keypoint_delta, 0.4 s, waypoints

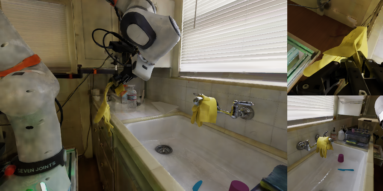R -120 77 638, -62 59 52, 56 -12 82, 10. Camera 518, 0 19 98, 100 0 0

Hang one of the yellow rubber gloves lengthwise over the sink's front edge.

R492561503518509513506507497
